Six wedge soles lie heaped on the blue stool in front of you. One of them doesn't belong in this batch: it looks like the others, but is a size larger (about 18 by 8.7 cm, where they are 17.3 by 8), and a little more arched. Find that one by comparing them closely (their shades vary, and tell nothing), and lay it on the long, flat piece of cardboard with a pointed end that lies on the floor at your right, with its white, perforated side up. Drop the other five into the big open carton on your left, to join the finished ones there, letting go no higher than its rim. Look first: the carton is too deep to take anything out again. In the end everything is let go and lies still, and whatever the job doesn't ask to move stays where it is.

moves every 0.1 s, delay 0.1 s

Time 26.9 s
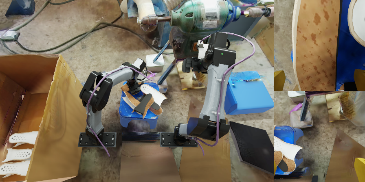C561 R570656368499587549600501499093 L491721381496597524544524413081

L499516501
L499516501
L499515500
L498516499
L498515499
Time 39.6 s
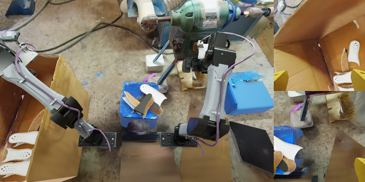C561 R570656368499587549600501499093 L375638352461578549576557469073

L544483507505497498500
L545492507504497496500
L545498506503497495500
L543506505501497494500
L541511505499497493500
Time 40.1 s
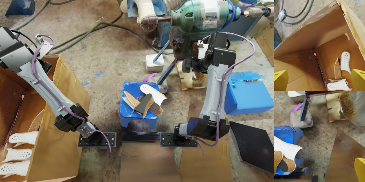C561 R570656368499587549600501499093 L393634358465577553577556470073

L539514506498497494500
L538515506498497494500
L537518504498497494500
L536518503498497494500
L534519503498496494500
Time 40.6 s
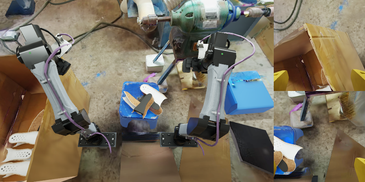C561 R570656368499587549600501499093 L411640363474582551581547464073

L534518504498497495500
L533520504497497495500
L532520504497497495500
L532521504497496495500
L532522504496496495500
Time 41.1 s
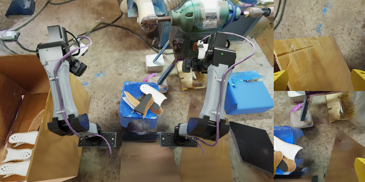C561 R570656368499587549600501499093 L426649366482588545583538459073

L532523504496497495500
L531524505495497495500
L531526505494497495500
L533527506493497495500
L534528505492497495505
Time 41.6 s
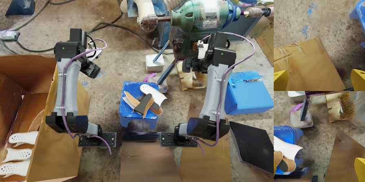C561 R570656368499587549600501499093 L441657367489592537585528455073

L535528504492497495505
L536526502492497494500
L538525500492498494500
L539525499491498493500
L541526497490498493500
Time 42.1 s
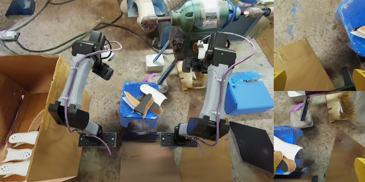C561 R570656368499587549600501499093 L455666368495596528586519452078

L542526495490498493500
L543525494489499493500
L544523493489498493500
L544522493489498493500
L545519493490498493500
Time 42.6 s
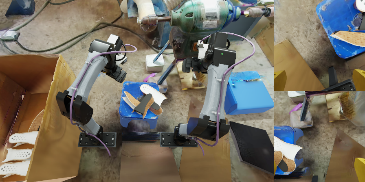C561 R570656368499587549600501499093 L471674366501599515586507449078

L546515493491498493500
L546513492491498493500
L546513492490498494500
L545515489489498494500
L544516488488497495500
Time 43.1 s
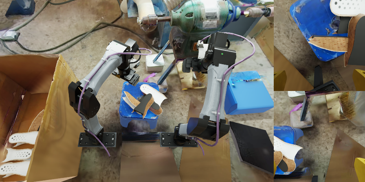C561 R570656368499587549600501499093 L488681364506600503586496449078

L544516486487498495500
L544516486487498496500
L541517484487498496500
L538518482487498497500
L532518483489498498500
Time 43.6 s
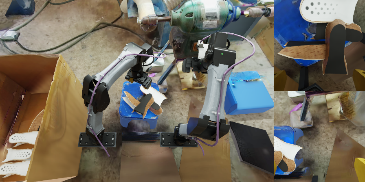C561 R570656368499587549600501499093 L504688361510599490586486450078

L529518486491498498500
L522519489493498498500
L518519491494498498500
L513520492495499498500
L509523490495500500500
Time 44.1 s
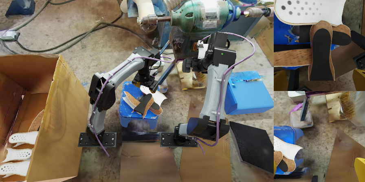C561 R570656368499587549600501499093 L512693358512598483586481453078

L505520490495500501500
L504519491496500500500
L503518492496500500500
L502516492496500500500
L502513493
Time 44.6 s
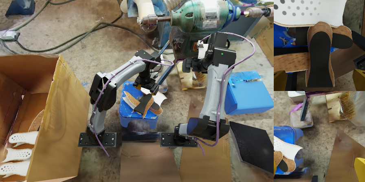C561 R570656368499587549600501499093 L513698357512597481586480453078

L502513493498500500500
L499512494499501501500
L497509497501502502500
L497506497501502502500
L497505497500502502500
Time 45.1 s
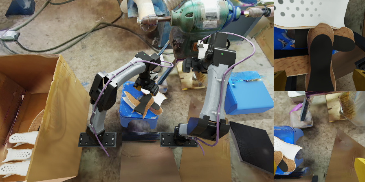C561 R570656368499587549600501499093 L514701357513597481586480454078

L497504495
L497504495
L497504495
L497504495
L497504495
L497504495
L497503496
L498502498
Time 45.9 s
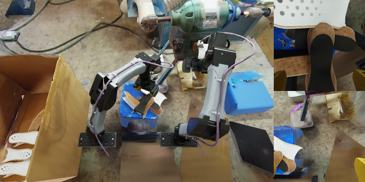C561 R570656368499587549600501499093 L513702356511598481586481453078

hold
hold
hold
hold
hold
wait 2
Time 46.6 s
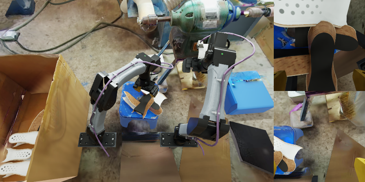C561 R570656368499587549600501499093 L513702356511598480586481453078

hold
L504508498502501499500
L508517497503502498500
L509523496503501498500
L511522499504500497500
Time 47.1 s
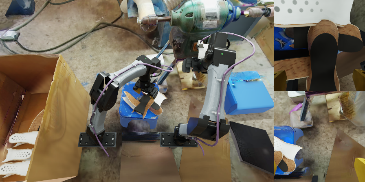C561 R570656368499587549600501499093 L513707354509598480585482451078

L510519502504498497500
L509518503503497497500
L508517503502497498500
L507517502501497499500
L506513502501497500500
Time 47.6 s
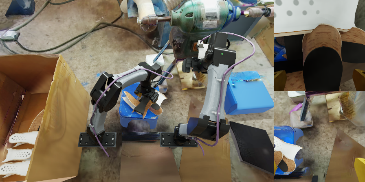C561 R570656368499587549600501499093 L515715353510598481584482449078

L505513501500497500500
L504514501499496501500
L502514500499496501500
L502514500499496501500
L502515499498497502500
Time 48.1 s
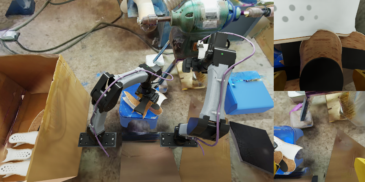C561 R570656368499587549600501499093 L515717353511598483584482449078

L503507500499497500460
L503501500499498499460
L503501500499498499460
L502501501499498500460
L501501501499497500460
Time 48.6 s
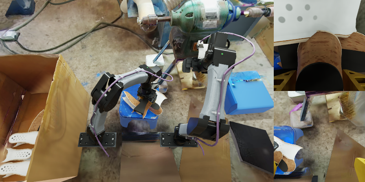C561 R570656368499587549600501499093 L516718353512598482584481449050

L501501501499497500460
hold
hold
hold
hold
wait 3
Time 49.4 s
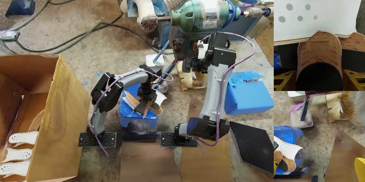C561 R570656368499587549600501499093 L516718353512598482584481450050

hold
hold
hold
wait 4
L501495501
L501489502501501500490
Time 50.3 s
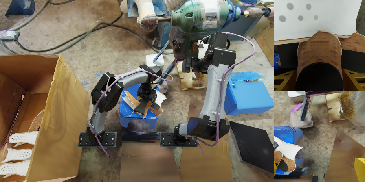C561 R570656368499587549600501499093 L516718353512598482585481451050

L501478502501501499490
L501468501
L495455501501501500490
L489447499502502501490
L470442502506502504490
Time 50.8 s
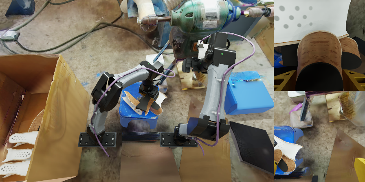C561 R570656368499587549600501499093 L519712355514598484584480450050

L453438506511503506490
L438433512516504508490
L449444510514504506490
L448446510516505507490
L443450510517505508490
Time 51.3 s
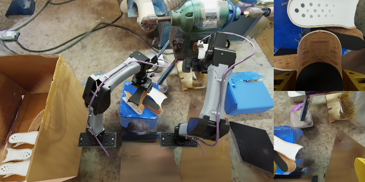C561 R570656368499587549600501499093 L507695360510599495586489449050

L434445513520505510490
L446453510517504508490
L444451508518505509490
L442451509519506510490
L434445511522505511490
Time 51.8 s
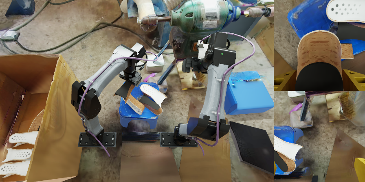C561 R570656368499587549600501499093 L490683365502599511585504447050

L446452508519504509490
L446449506519504510490
L444448505519504512490
L436442506521503513490
L447451502518502511490
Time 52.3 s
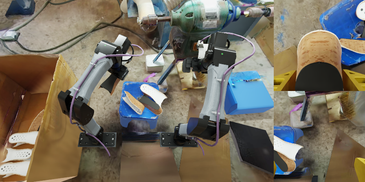C561 R570656368499587549600501499093 L472669370494596529584520449050

L447447499519503512490
L445446497518503514490
L437439498520502515490
L449448495517501513490
L451446491517502514490
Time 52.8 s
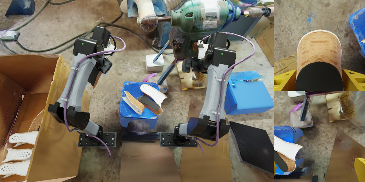C561 R570656368499587549600501499093 L452654373484588544582537455050

L451447489515502514490
L444442490516501514490
L443443487515500514490
L451447485514502513490
L457455485511504512490
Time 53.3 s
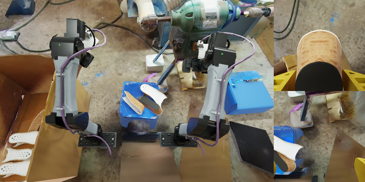C561 R570656368499587549600501499093 L433640372473580554578551463050

L460460487509504511490
L461464488508503510490
L462469491507503510490
L461477493505503509490
L461480494505503509490
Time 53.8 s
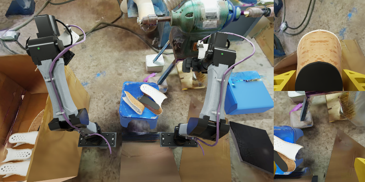C561 R570656368499587549600501499093 L415630369465574558575559469050

L461481494506503509490
L461480495507503509490
L461481497507503509490
L460484499506503509490
L461489499506504508490
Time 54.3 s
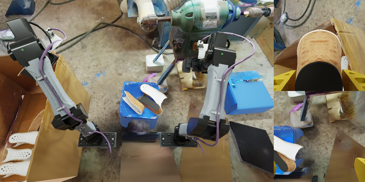C561 R570656368499587549600501499093 L398632364462576553576558470050

L462492498505504508490
L463495497505504507490
L464502497503504506490
L464508497502504505490
L464509496501504505490
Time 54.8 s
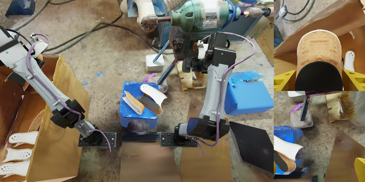C561 R570656368499587549600501499093 L383637360463578551578556471050

L465509495502504505490
L466510494502504505490
L468513493502503505490
L469515493501504505490
L470517493501504504490
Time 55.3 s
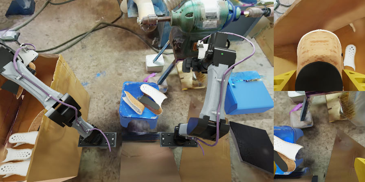C561 R570656368499587549600501499093 L370647355466582547581550470050

L470519493501504504490
L473520492501503504490
L475520492501503504490
L478516494501504505490
L480513495501504505490
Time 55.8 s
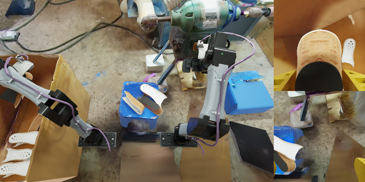C561 R570656368499587549600501499093 L361660349471585543584544470050

L483511496501504505490
L486510496502503505490
L488507496502503505490
L489506496502503505490
L489502497502503505490
